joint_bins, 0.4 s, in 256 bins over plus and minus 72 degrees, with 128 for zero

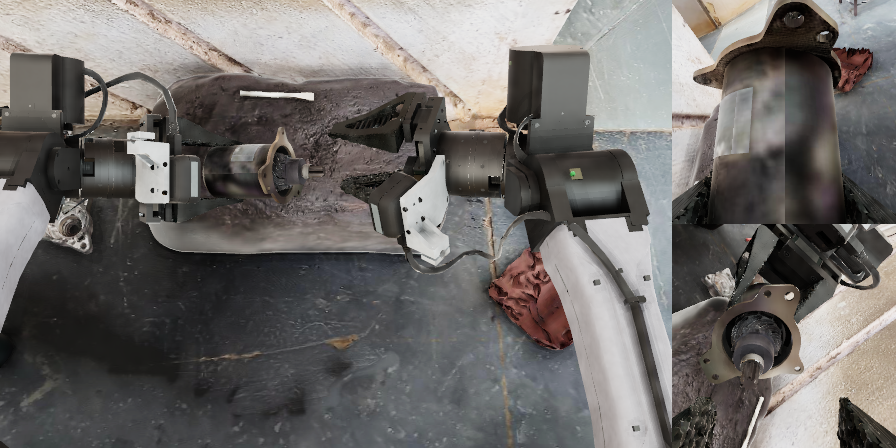R joints 5 81 78 -47 -64 -113, 306 -49 316, 20 92 -33, 48 20 86, 61. L joints -1 88 73 -49 69 87, 319 68 257, 13 -94 -32, -92 1 -40, 53. Camera 29 -18 871, 36 -3 -93, 0 -100 3

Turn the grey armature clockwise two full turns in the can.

128 128 127 130 128 129 164 128 128 128 128 128 128 33
